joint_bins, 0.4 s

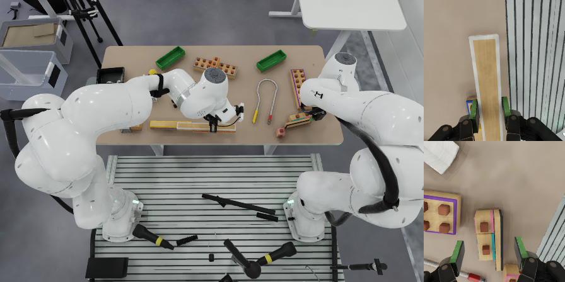R joints -4 -22 2 -155 1 133 73, 385 -431 70, 0 0 -100, -97 -25 0, 69. L joints -73 -1 19 -129 2 127 37, 304 -1 89, -1 2 -100, -100 3 2, 32. Camera -192 -1 1043, 41 1 -91, 0 -100 -1

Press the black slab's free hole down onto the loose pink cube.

128 128 128 128 128 128 128 212 127 127 127 125 128 130 126 0
